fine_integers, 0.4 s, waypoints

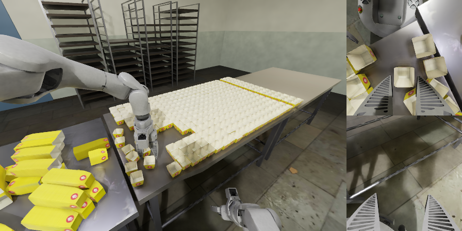R 421 -235 -224, 48 0 -88, -2 -100 -1, 119. L 531 161 74, 0 0 -100, -9 100 0, 62. Base. Camera 42 27 631, 84 1 -54, 0 -100 -2
42125,-23451,-22402,-30408,281,-7689,11884,53104,16112,7430,1467,-31358,-14,6186,0,0,0

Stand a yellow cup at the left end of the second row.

42122,-23452,-22408,-30412,281,-7678,11884,53320,16301,6717,1513,-31366,-60,6344,-12,1,2
